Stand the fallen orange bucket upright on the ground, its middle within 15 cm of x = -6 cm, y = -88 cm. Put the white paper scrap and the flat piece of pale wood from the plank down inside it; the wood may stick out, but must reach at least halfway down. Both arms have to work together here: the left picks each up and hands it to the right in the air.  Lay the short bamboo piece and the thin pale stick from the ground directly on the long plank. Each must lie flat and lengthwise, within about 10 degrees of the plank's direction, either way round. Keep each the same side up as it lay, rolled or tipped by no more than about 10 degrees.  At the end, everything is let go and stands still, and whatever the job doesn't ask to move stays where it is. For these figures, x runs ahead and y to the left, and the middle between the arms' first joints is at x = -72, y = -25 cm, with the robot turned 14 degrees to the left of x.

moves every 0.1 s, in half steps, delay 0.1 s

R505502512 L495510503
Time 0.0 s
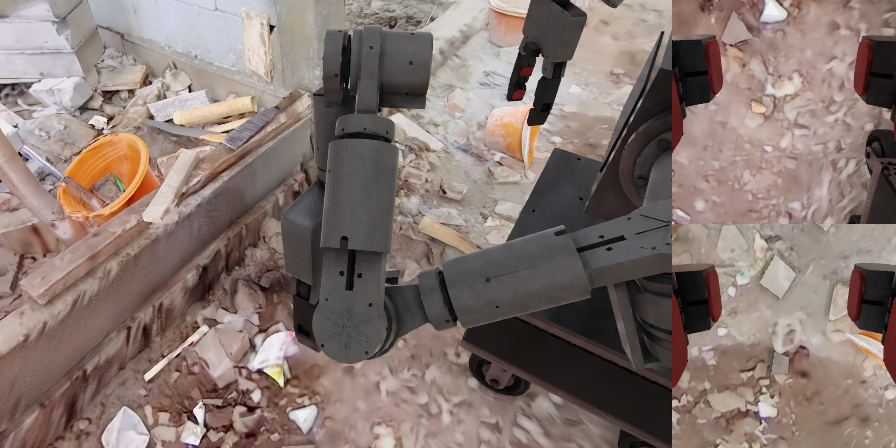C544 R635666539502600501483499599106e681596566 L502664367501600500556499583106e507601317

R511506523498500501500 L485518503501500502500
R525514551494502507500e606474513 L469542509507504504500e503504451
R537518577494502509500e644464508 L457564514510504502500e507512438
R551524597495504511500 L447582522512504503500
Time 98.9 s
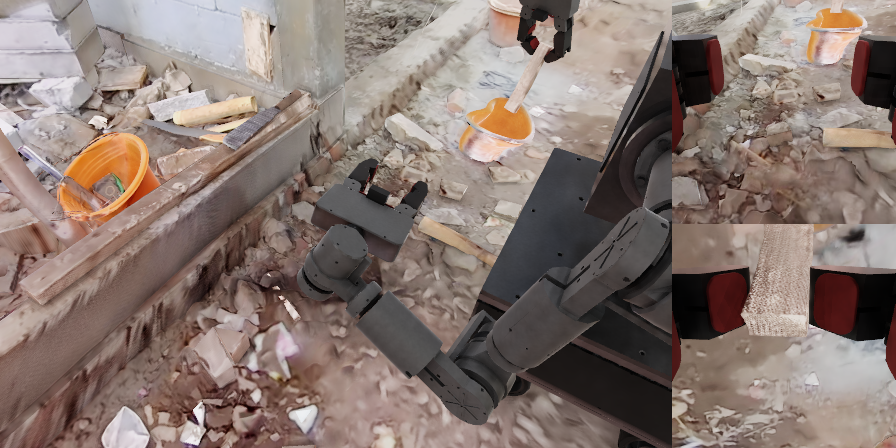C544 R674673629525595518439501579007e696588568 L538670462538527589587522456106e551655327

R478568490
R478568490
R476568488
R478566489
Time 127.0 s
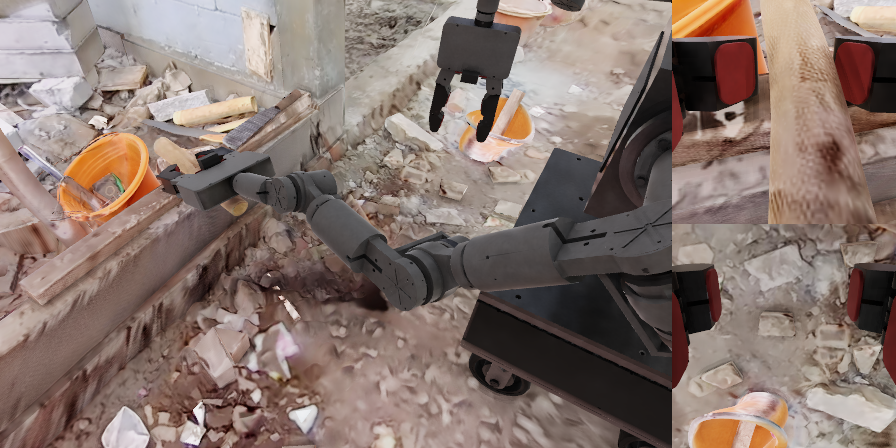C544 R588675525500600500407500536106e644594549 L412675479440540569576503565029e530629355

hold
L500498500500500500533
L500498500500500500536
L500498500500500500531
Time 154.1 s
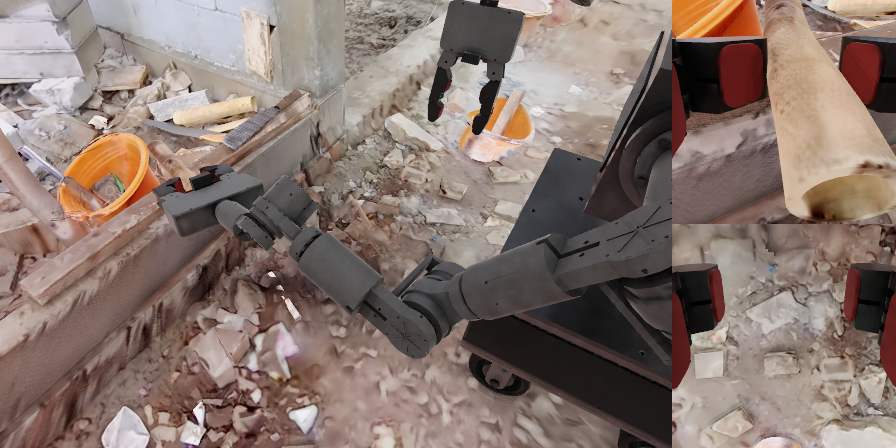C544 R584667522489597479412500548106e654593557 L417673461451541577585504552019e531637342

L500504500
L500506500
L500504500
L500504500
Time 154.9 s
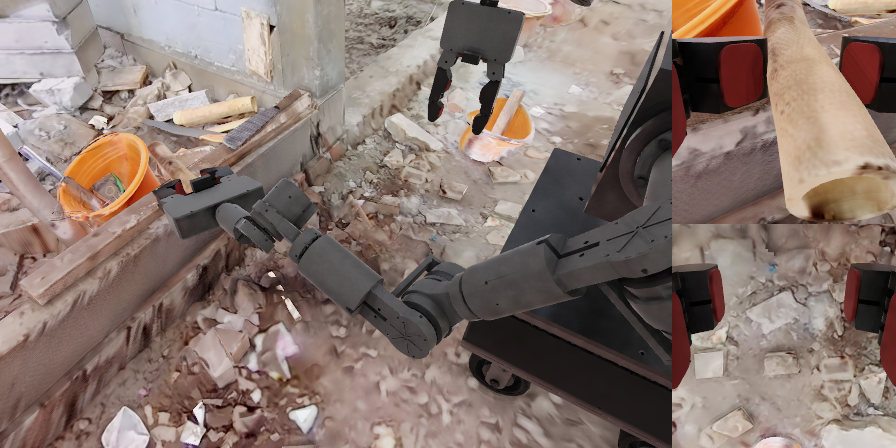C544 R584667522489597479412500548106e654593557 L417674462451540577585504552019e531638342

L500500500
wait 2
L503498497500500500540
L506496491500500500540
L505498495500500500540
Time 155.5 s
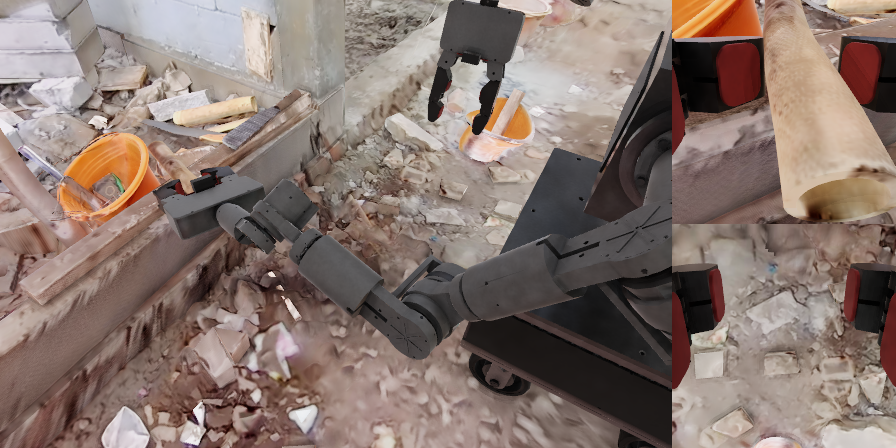C544 R584667522489597479412500548106e654593557 L418674461451540577585504552055e531638342

L500502498500500500540
L500502498500500500540
L500500498500500500517
hold
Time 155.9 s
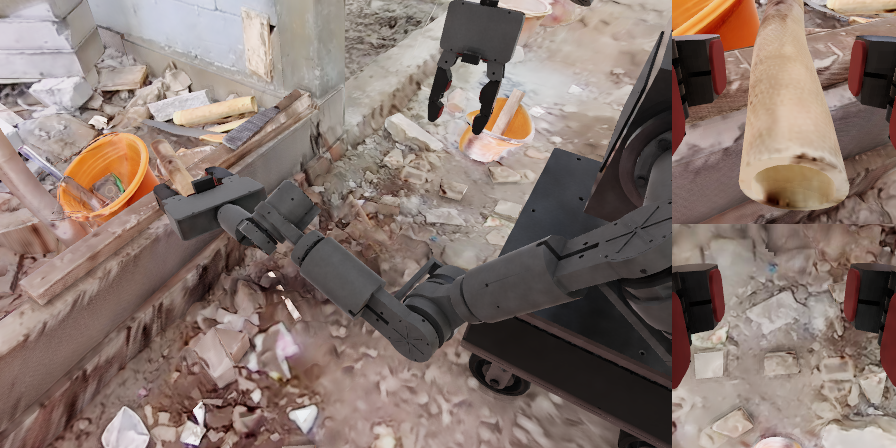C544 R584667522489597479412500548106e654593557 L418674461451540577585504552106e532639341

hold
hold
L504502491502500500500
L507502479503498503500
L514504458509496506500
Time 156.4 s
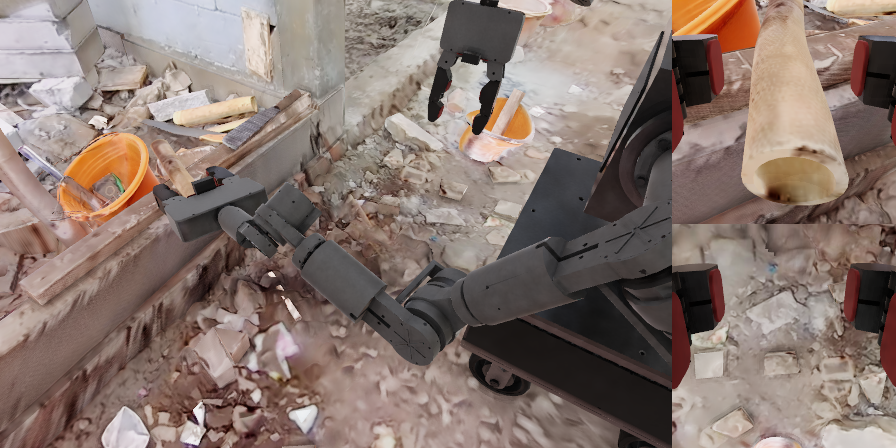C544 R584667522489597479412500548106e654593557 L419674459450539578585504552106e535642338

L522504444512496509500
L523506438512496509500
L525510438513498507500
L519508453511498507500
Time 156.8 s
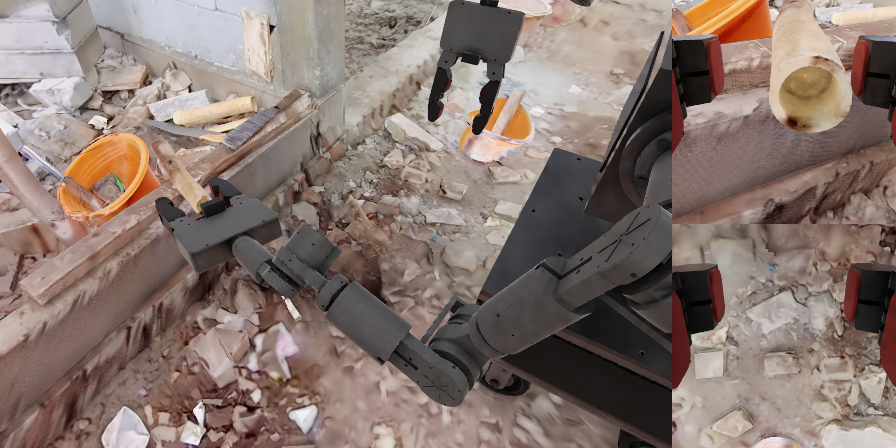C544 R584667522489597479412500548106e654593557 L422674448446529579583505555106e543650329

L512504468507498504500
L498502481
L485502486
L480500481500498500500
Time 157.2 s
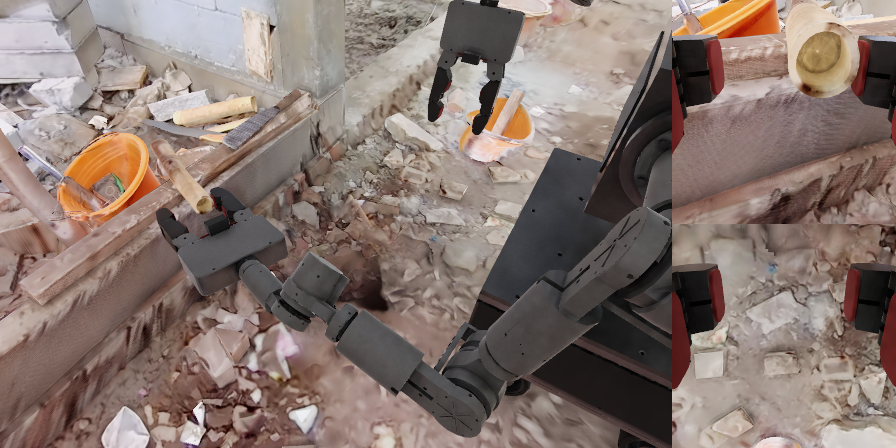C544 R584667522489597479412500548106e654593557 L423675441445524580583504556106e546653321

L477498474500496500500
L476500474500496500500
L474500473500496500500
L471498475500494500500
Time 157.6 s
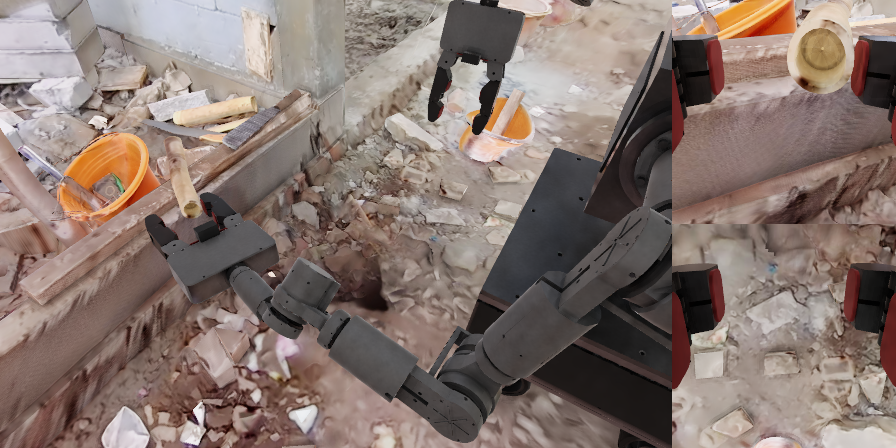C544 R584667522489597479412500548106e654593557 L418675436443524578581504558106e544651319

L469500476
L470500478500496500500e484490490
L472498481500494500500
L484498490
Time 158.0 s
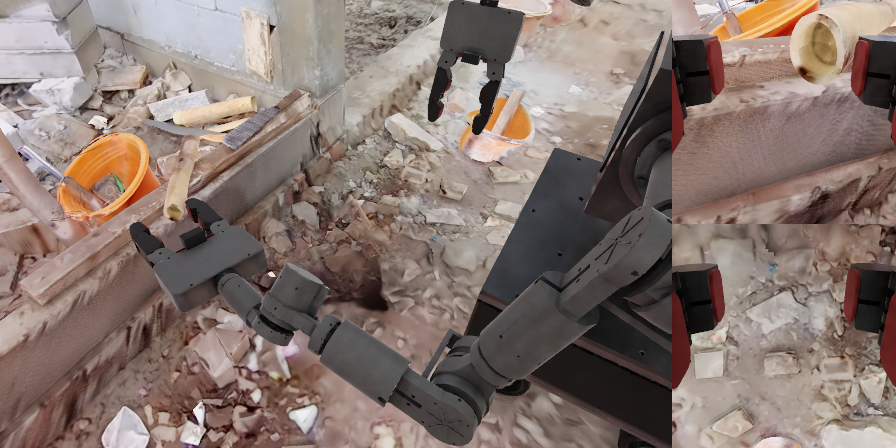C544 R584667522489597479412500548106e654593557 L411675431440524576579504561106e542650318

L496500499
hold
hold
hold
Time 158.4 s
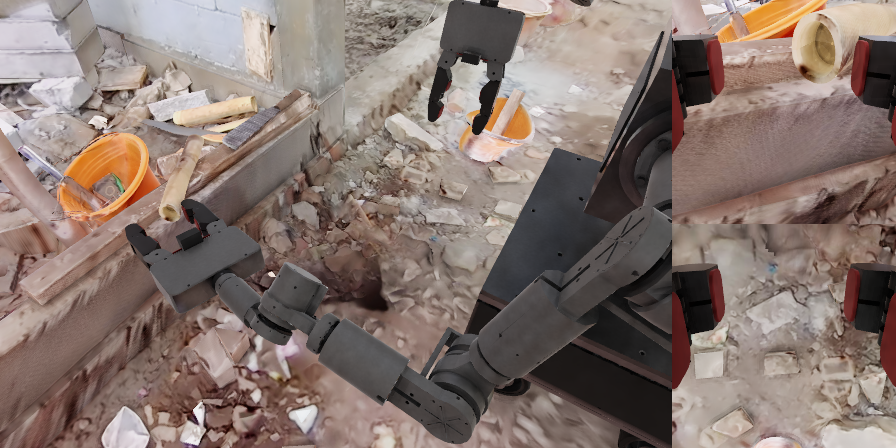C544 R584667522489597479412500548106e654593557 L411675431439524575578504562106e542650319

hold
L493500494
L484500490500496502500
L478500489500492502500
L474500488500492500500
L474500490500492500500
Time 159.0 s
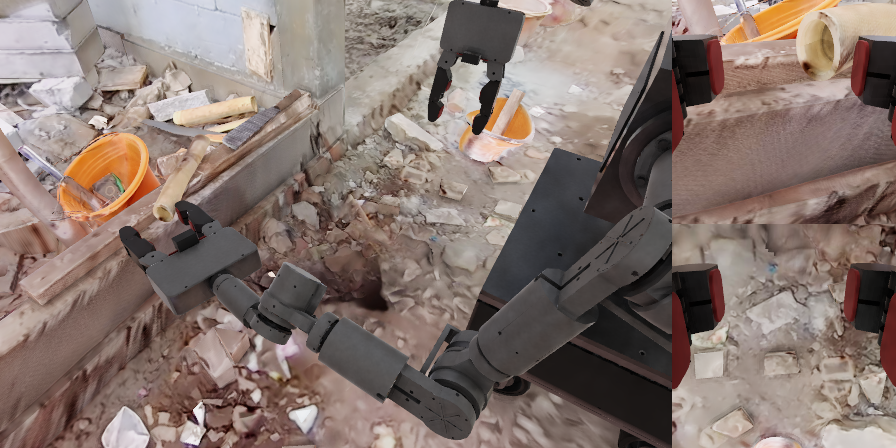C544 R584667522489597479412500548106e654593557 L407675428436524573576505565106e542650321

L472498489500490500500
L473500491500490500500
L475500494500492500500
L476500496500492500500
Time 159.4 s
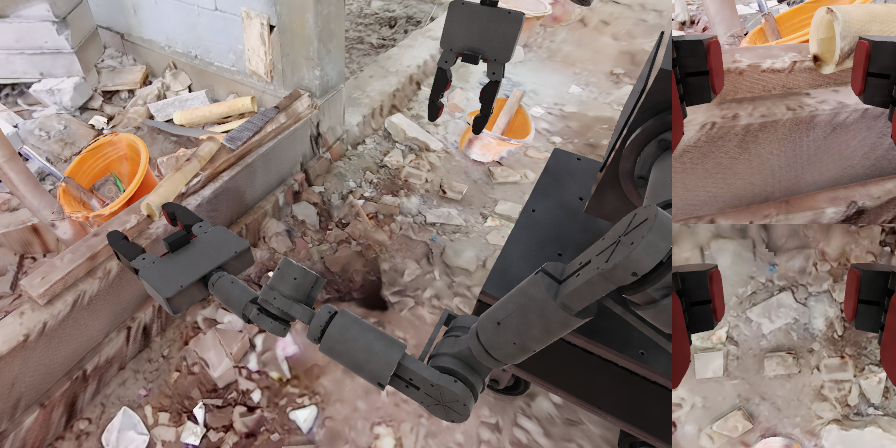C544 R584667522489597479412500548106e654593557 L401675426431524568571505570106e542650326

L476498498500492500500
L480500499500494500500
L481498502500494500500
L485500501
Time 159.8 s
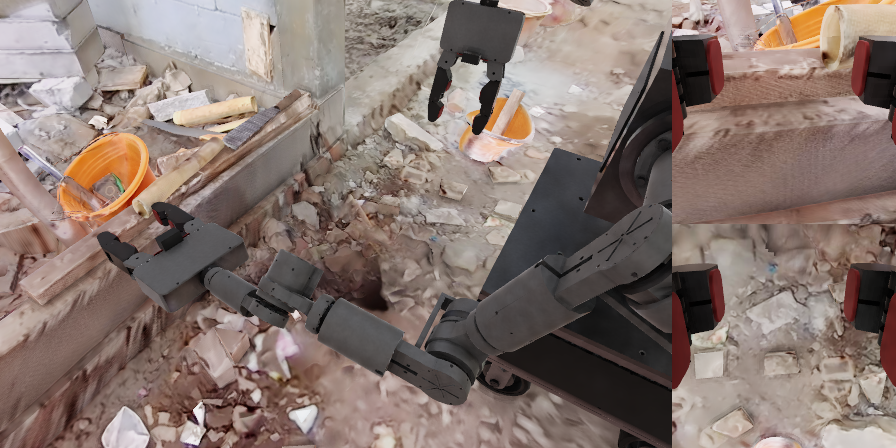C544 R584667522489597479412500548106e654593557 L396675426428524564567505574106e542649332

L487500501500496500500
L492500500
hold
hold
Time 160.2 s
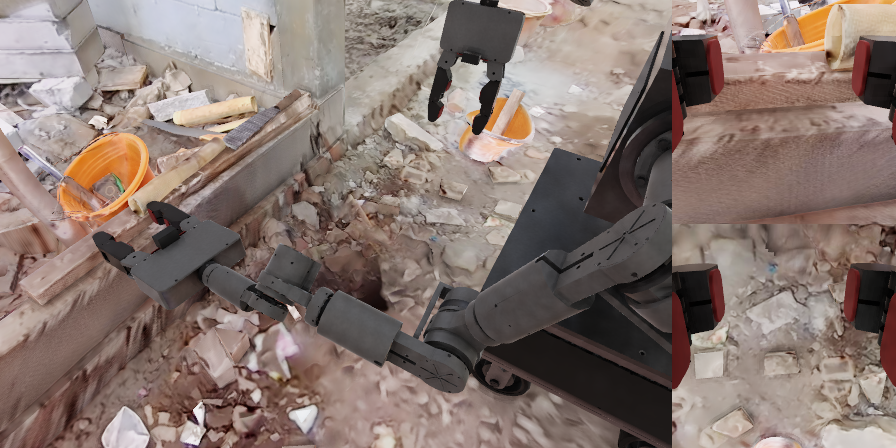C544 R584667522489597479412500548106e654593557 L395675426426524563566505575106e543649334

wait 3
L508498494
L516498485
L536498472
L552500463
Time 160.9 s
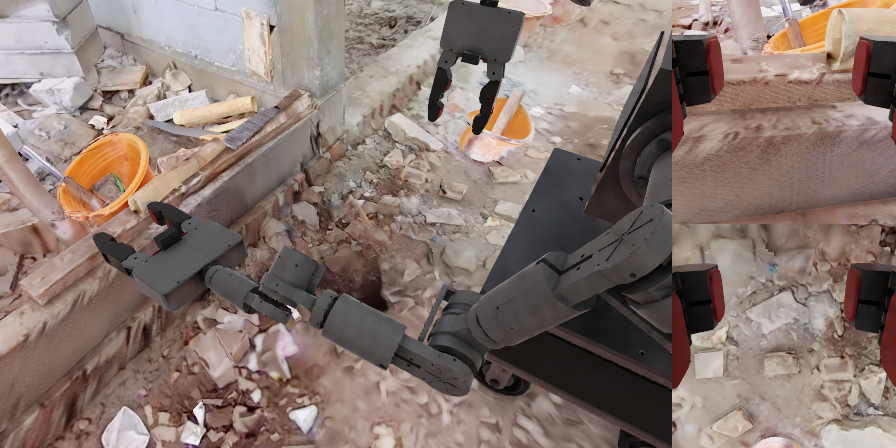C544 R584667522489597479412500548106e654593557 L397674424426524563566505575106e545651333

L555500458
L556502456
L540502469
L525504481
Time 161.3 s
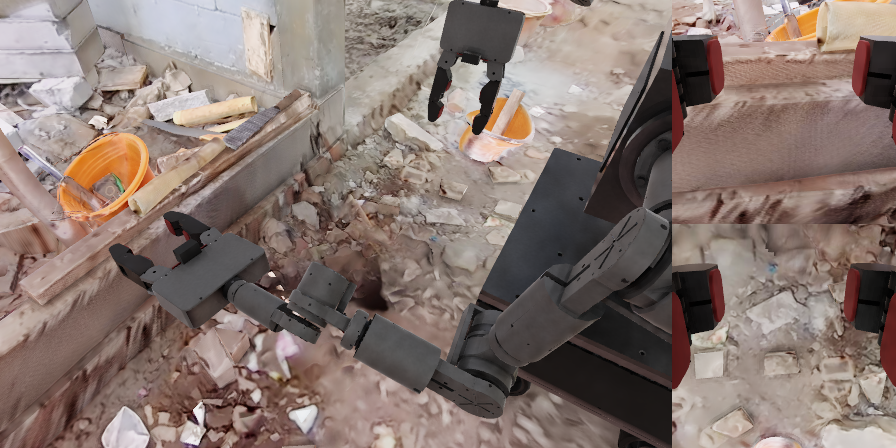C544 R584667522489597479412500548106e654593557 L409673415426524563566505575106e556657328

L510502492
hold
hold
hold
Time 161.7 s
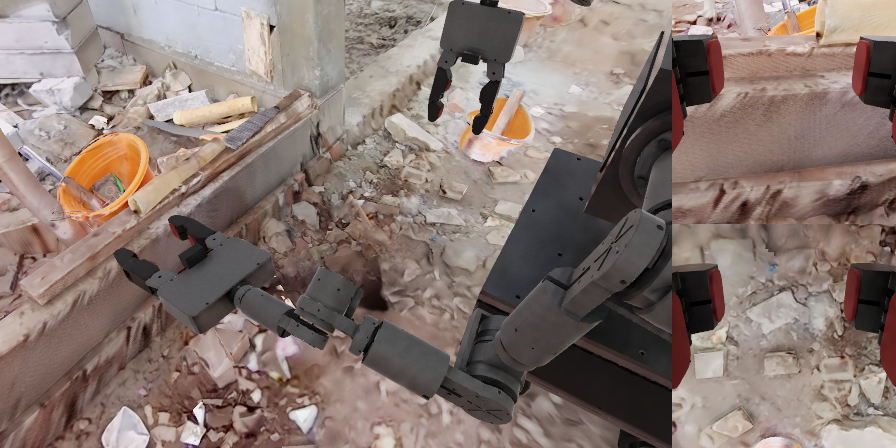C544 R584667522489597479412500548106e654593557 L410673414426524563566505575106e558658327

hold
L503500503e502500500
L507504512498502500500e498500493
L513510524497504497500e489498485
L519516531495508497500e485496478
L528522538493510496500e480494473
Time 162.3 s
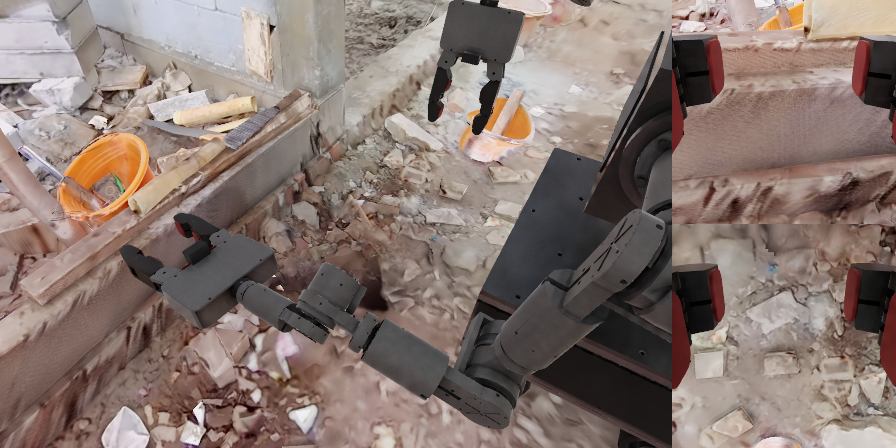C544 R584667522489597479412500548106e654593557 L413675418429527565568505573106e556657324

L537530544491510494500e477494466
L544540548487512493500e474490463
L553550546485512492500e471488460
L561562544486512490500e473486457
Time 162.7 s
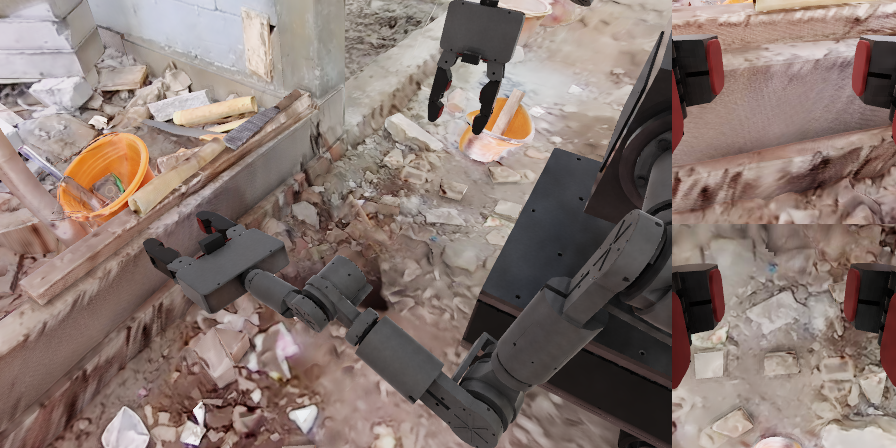C544 R584667522489597479412500548106e654593557 L421682428435534568574506567106e552656318

L571574538486512490500e473484457
L579582529484512490500e474482455
L587592521482512489500e473480457
L592598510484510490500e475480459
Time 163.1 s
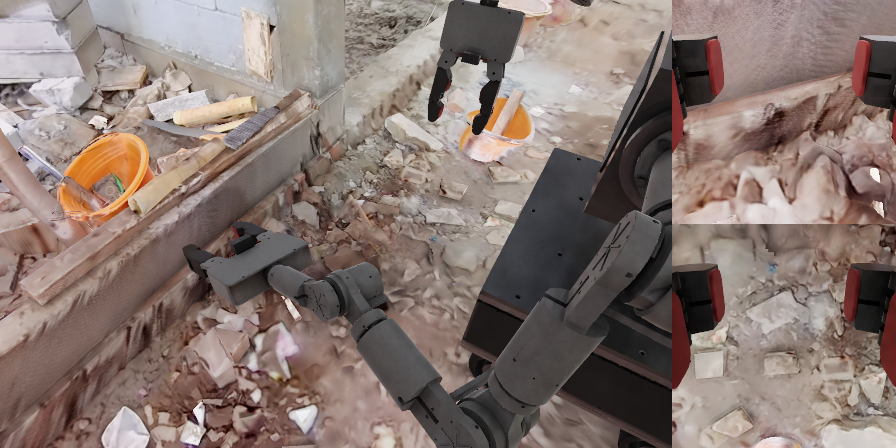C544 R584667522489597479412500548106e654593557 L440701436446549569581506558106e545652307

L595602498484510490500e477478459
L595602488484510488500e478478464
L593598479484508488500e481478469
L591592473484506490500e482480471
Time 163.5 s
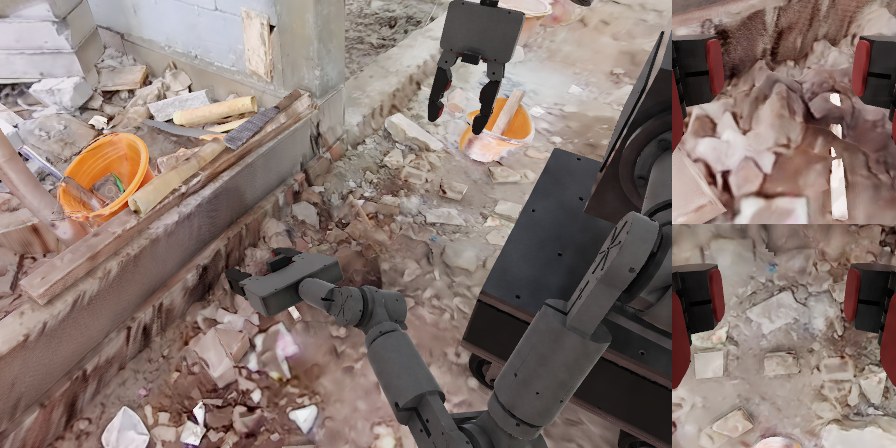C544 R584667522489597479412500548106e654593557 L461723435456561566585505552106e541647300

L584584467486506490500e486482474
L574572464490506491500e489484477
L561558467492504492500e490486481
L543542475493502494500e493490488
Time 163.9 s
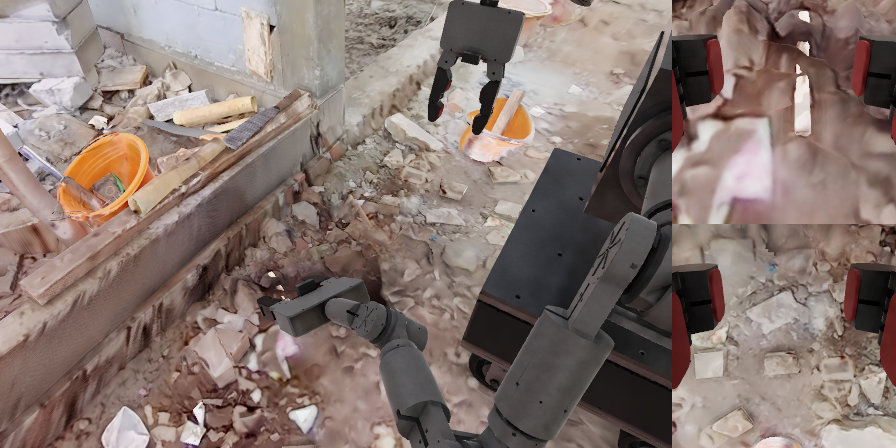C544 R584667522489597479412500548106e654593557 L478739427463569562587503549106e538644295

L524524485e496494493
L508508494e499498498
hold
hold
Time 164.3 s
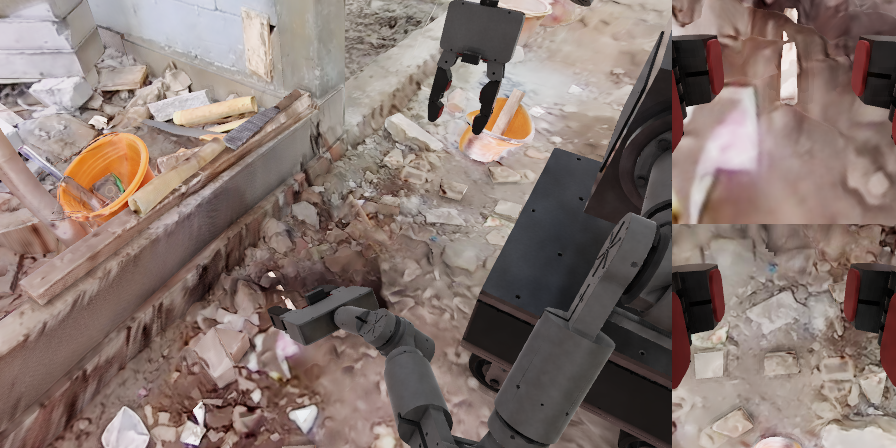C544 R584667522489597479412500548106e654593557 L481742426464571561587503548106e537643294

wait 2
L496508509
L492516517502502500500
L482532531503502503500
L476546541505500503500e531540553
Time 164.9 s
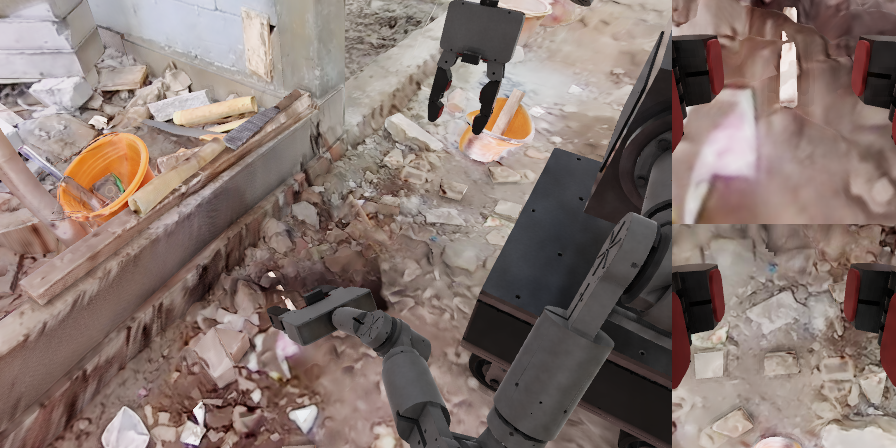C544 R584667522489597479412500548106e654593557 L478747429464570562588503548106e539645298

L484538533
L491526520
L500512510
L499500504
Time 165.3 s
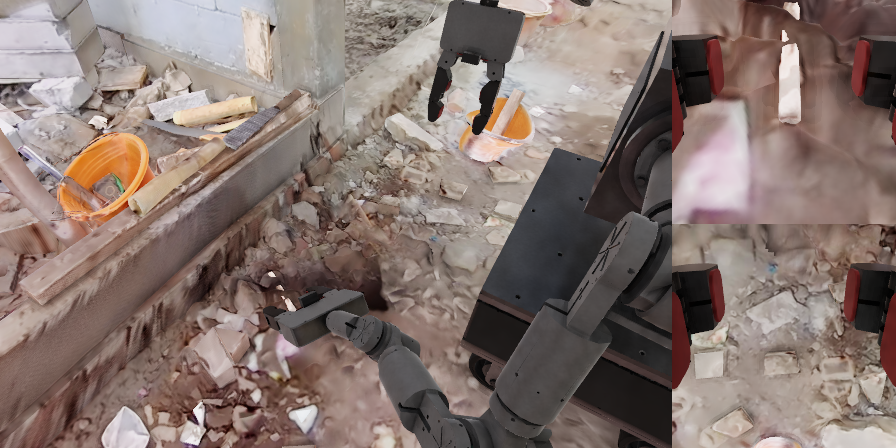C544 R584667522489597479412500548106e654593557 L476753433463569563588503548106e542650304

hold
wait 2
L500502500
L500504500
L500504500
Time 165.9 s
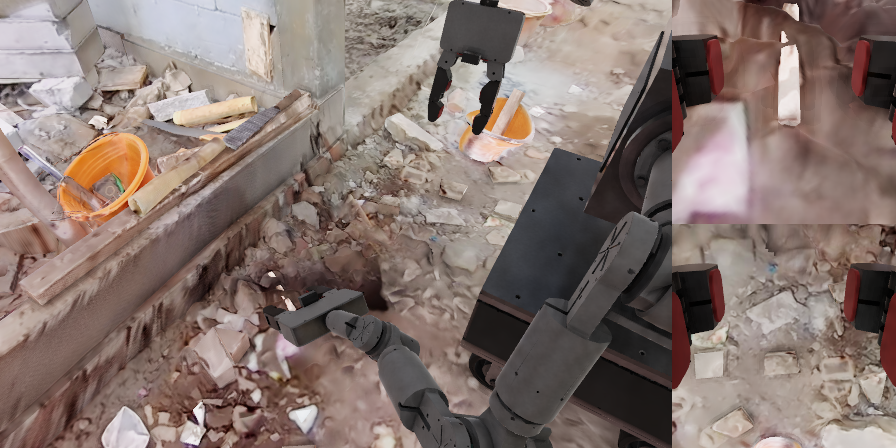C544 R584667522489597479412500548106e654593557 L476753434463568563588503548106e542650305

L500504502
L500506500
L500504500
L500504500
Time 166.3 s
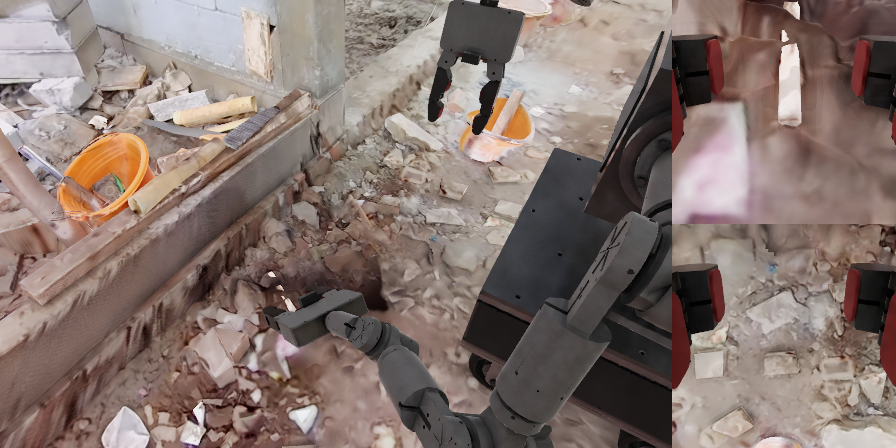C544 R584667522489597479412500548106e654593557 L476754434463568563588503548106e543651305

L500504500
L500504500
L500504500
L502504500
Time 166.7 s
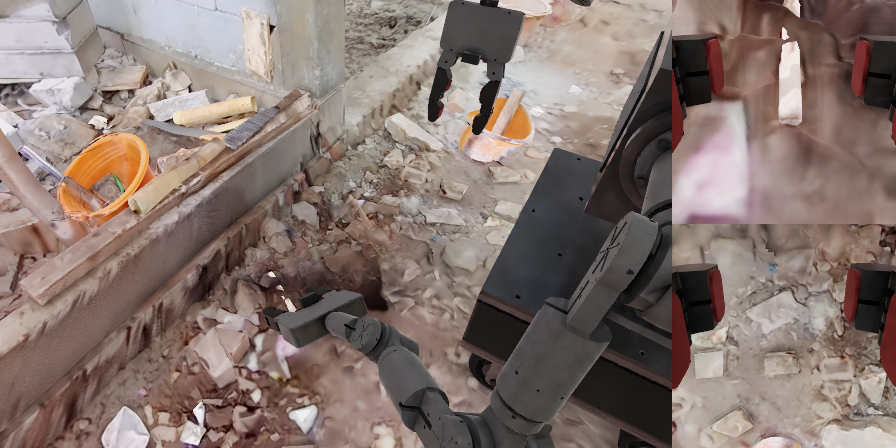C544 R584667522489597479412500548106e654593557 L476754434463568563588503548106e543651306

L500500500
L500500500
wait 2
L502502500500500500479
L502502500500500500479
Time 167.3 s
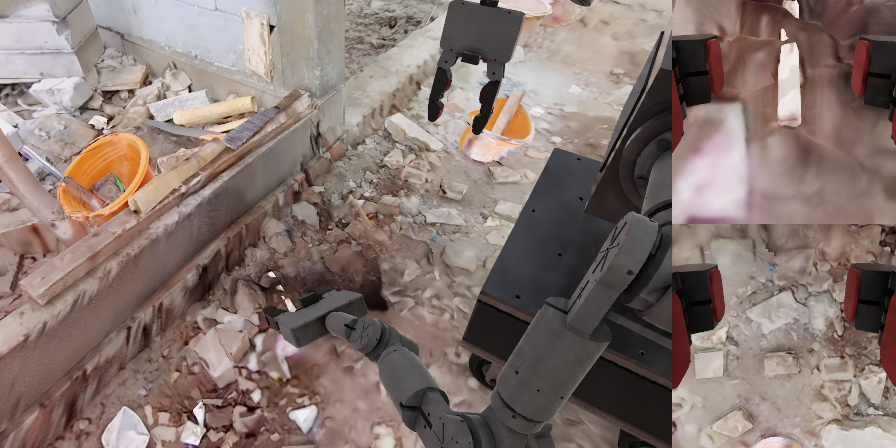C544 R584667522489597479412500548106e654593557 L476754434463568563588503548095e543651306

L500502500500500500477
L500504500500500500477
L500504500500498500478
L500506500500500500482
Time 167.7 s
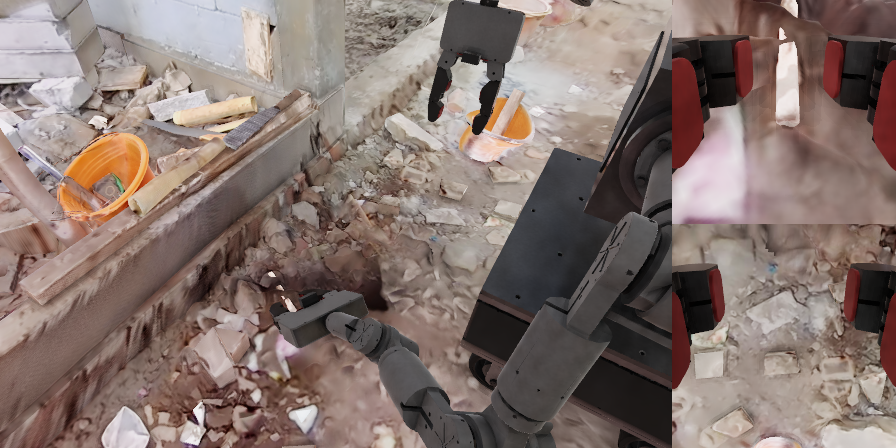C544 R584667522489597479412500548106e654593557 L476755434463568563588503548052e544652306

L502506500500500500484
L500506500500500500480
L500506498500500500485
L500502500500500500480
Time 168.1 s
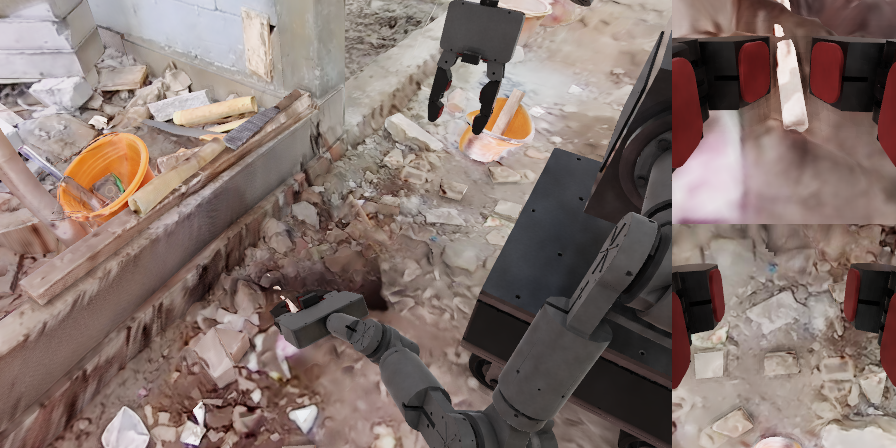C544 R584667522489597479412500548106e654593557 L476756435463568564588503548006e545652307

hold
hold
hold
hold
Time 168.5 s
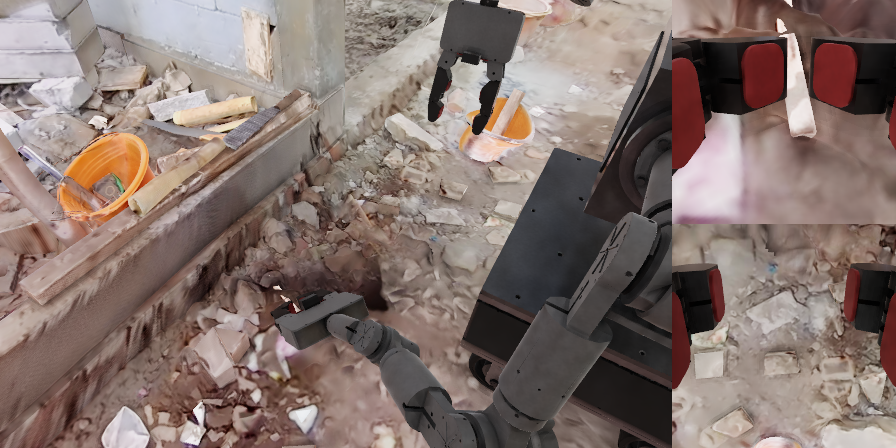C544 R584667522489597479412500548106e654593557 L476756434463568563588503548002e545652307

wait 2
L499486498
L500470500
L498464500
L499466498
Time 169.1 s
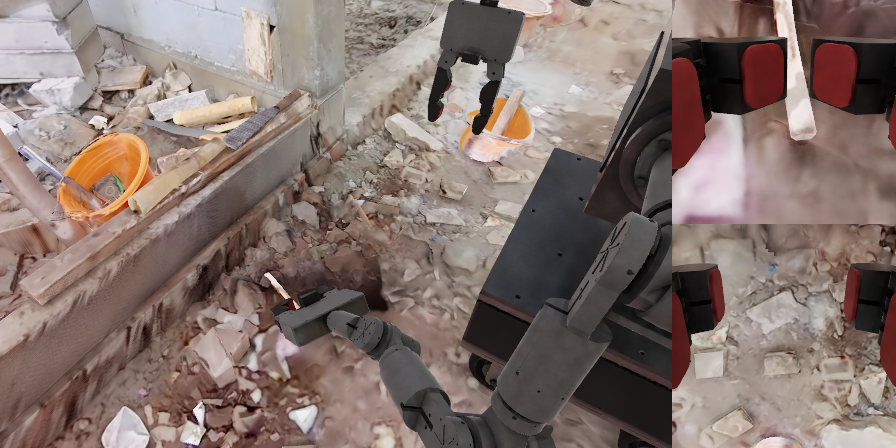C544 R584667522489597479412500548106e654593557 L477751434463568563588503548002e543651305

L499482498
L499496498
hold
hold
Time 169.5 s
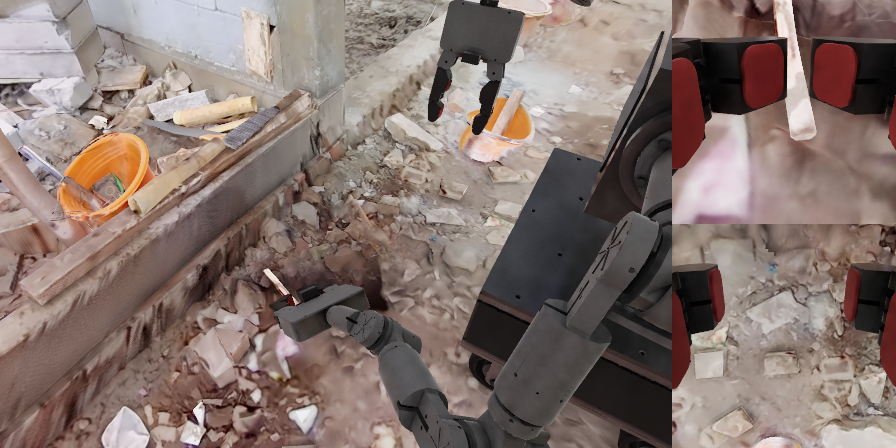C544 R584667522489597479412500548106e654593557 L476749434463568563588503548002e540649303

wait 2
L493488496
L487476493
L471448485500496500498
L456426477500494500498
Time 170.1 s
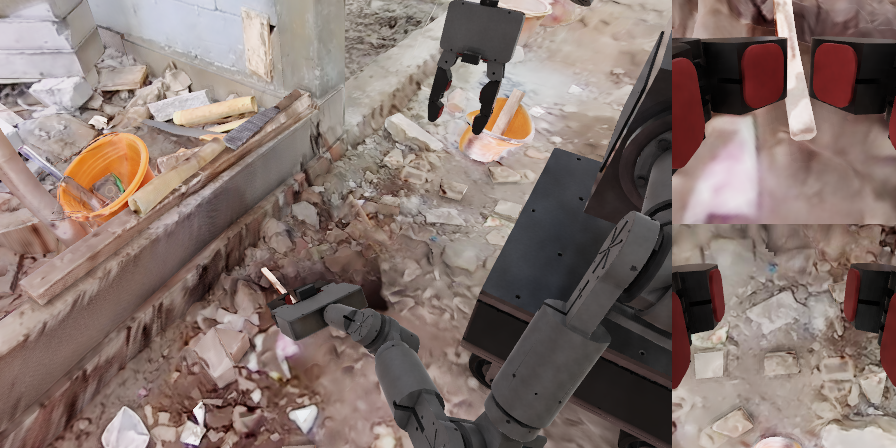C544 R584667522489597479412500548106e654593557 L474743432463568563587502549002e536644300

L449410471500494500498
L446400466
L451396465500496502498e466442461
L454396462500494502498e476446463
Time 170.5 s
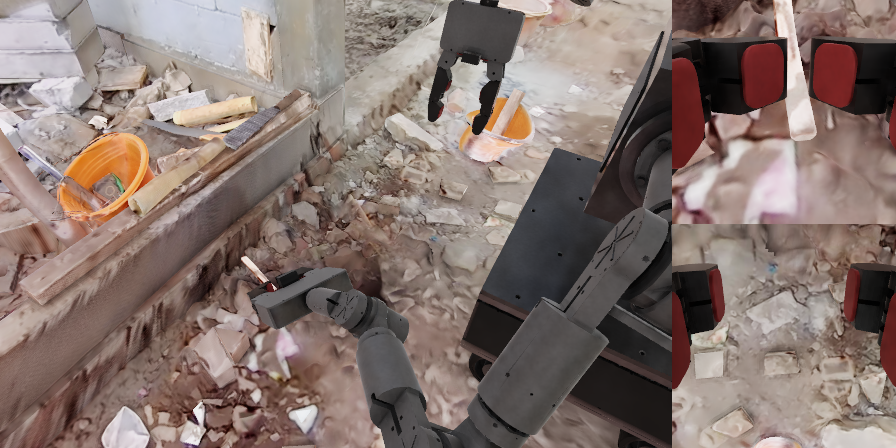C544 R584667522489597479412500548106e654593557 L462722426460568562585503552002e527631293

L461396464
L462396462500496500498
L459392463501494502498e479430466
L459394463502494500498
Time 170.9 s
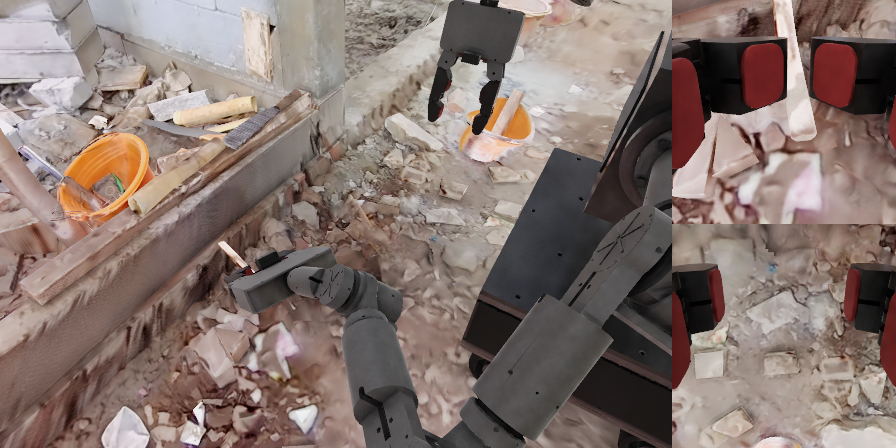C544 R584667522489597479412500548106e654593557 L454699419458567561583503555002e521617286

L457398463500492500498
L451396465501490502498
L439404471502486500498
L428412472500482500498
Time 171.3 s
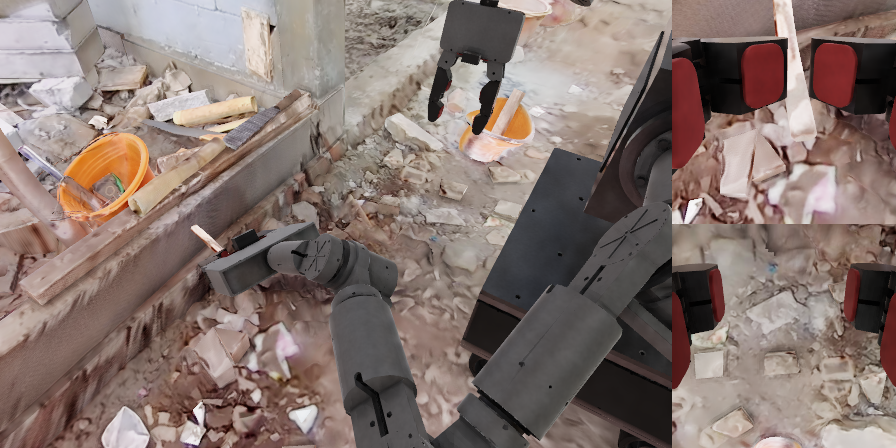C544 R584667522489597479412500548106e654593557 L444678411453567558579503562002e517605283

L412428481500478502498
L398444490501474502498
L389464498502472500498
L388480506500470500498
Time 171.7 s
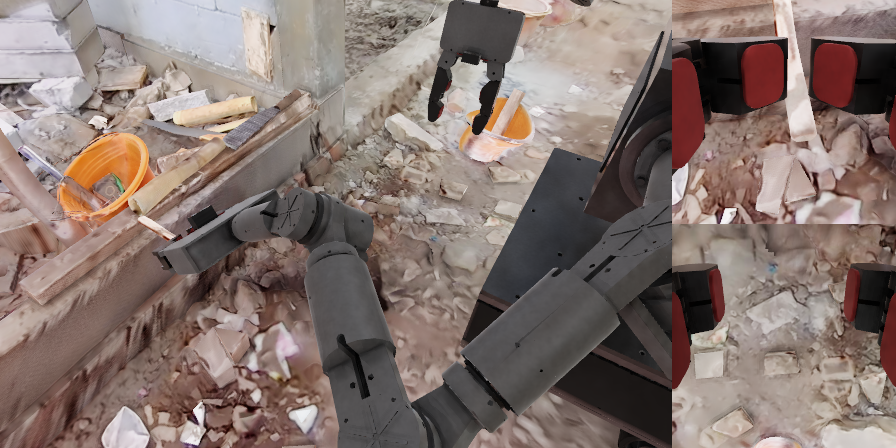C544 R584667522489597479412500548106e654593557 L422666408442566548566503575002e513602294

L386492514500470500498e476528609
L387498518500474500498e483522615
L389502518500476500498
L386500520501476502498
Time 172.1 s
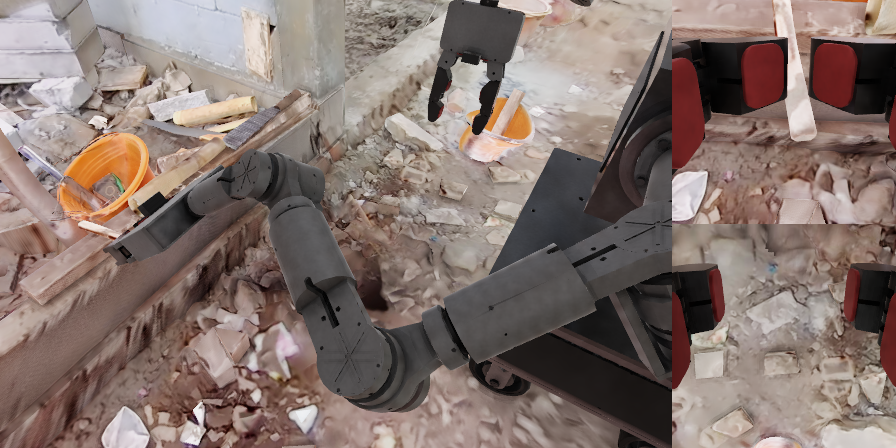C544 R584667522489597479412500548106e654593557 L400667410435567535550503586002e509605313

L417518519501482502498
L449534514502488500498
L478538507
L498534508
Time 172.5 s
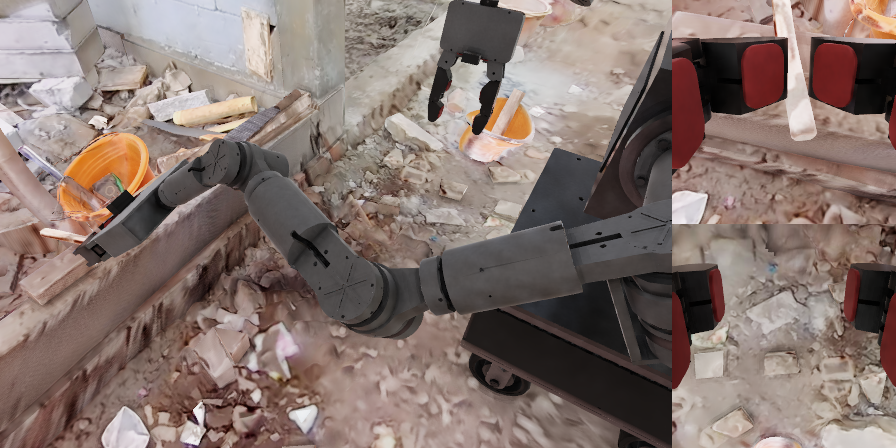C544 R584667522489597479412500548106e654593557 L384672412430566528539503592002e508604331

L500518502
L500506500
hold
hold
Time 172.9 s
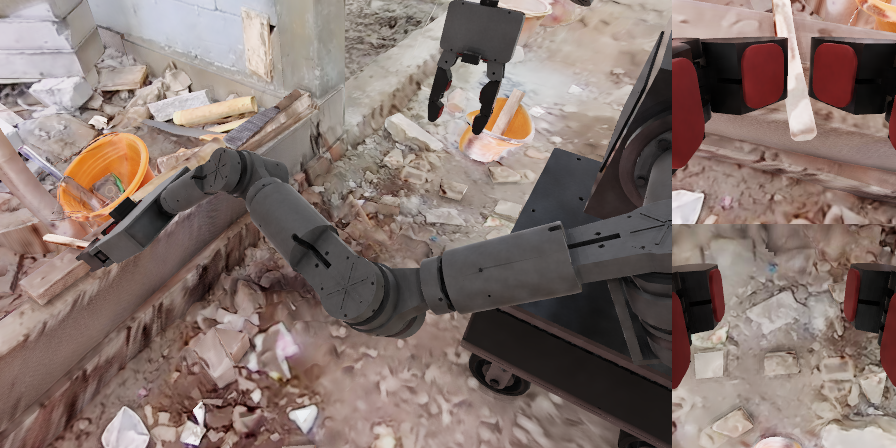C544 R584667522489597479412500548106e654593557 L384675412430566527539503592002e509605332

hold
L500502500498502500498
L500504500
L500504500
L501504502
L500502500500502502540
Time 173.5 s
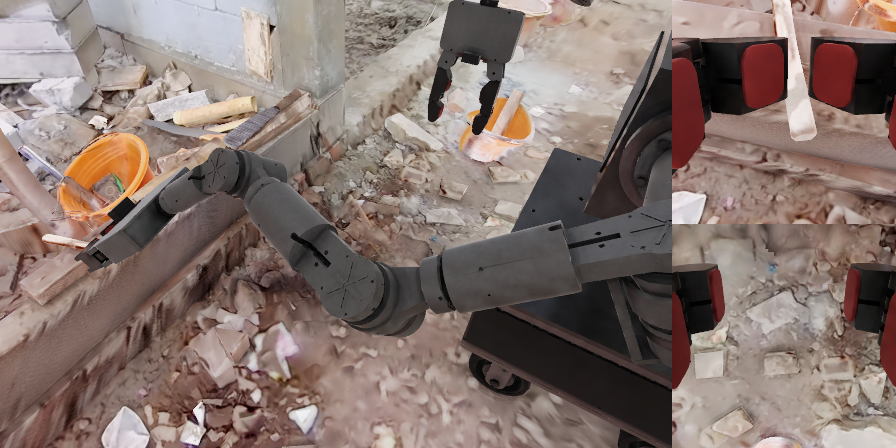C544 R584667522489597479412500548106e654593557 L384675412430566528540504592002e509605332

L500498500500502502540
L500496500500500500540
L500492500500500500540
L500490500500500500540
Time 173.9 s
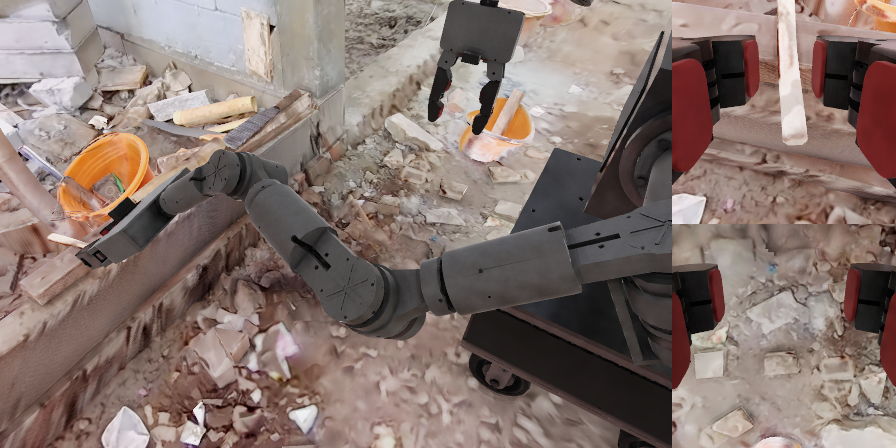C544 R584667522489597479412500548106e654593557 L383675413430566528540504591081e509605332

L502490500500500500524
L500492500500500500508
L500496500
Le502508507
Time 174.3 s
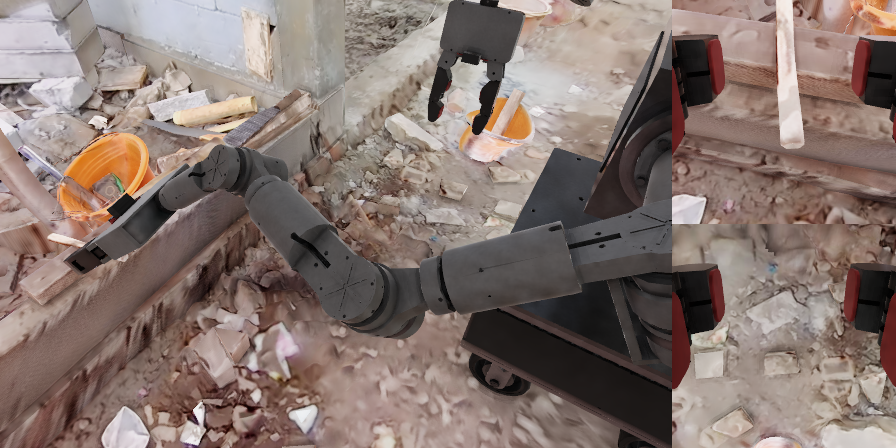C544 R584667522489597479412500548106e654593557 L383673413430565528540504591106e509605332

L500498500e504508507
hold
hold
hold
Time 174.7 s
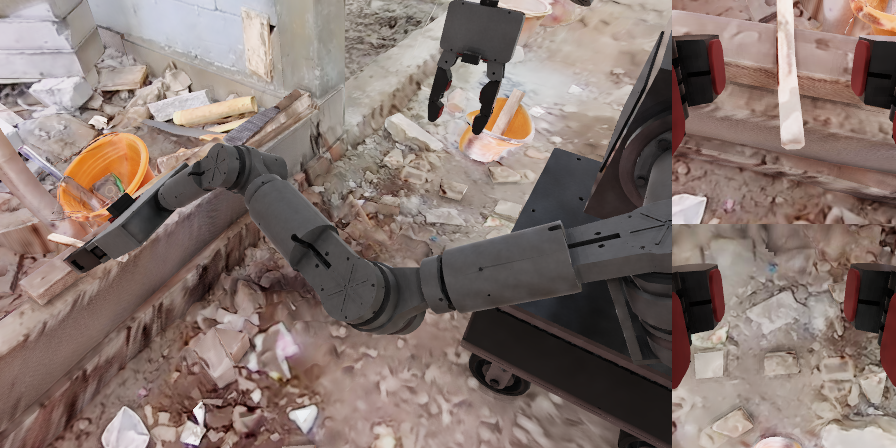C544 R584667522489597479412500548106e654593557 L383672413430566528540504591106e509607331

hold
L507502498501500504500
L514502495504502509500
L528508488508506518500
L537510482510508525500
L539518485510508525500
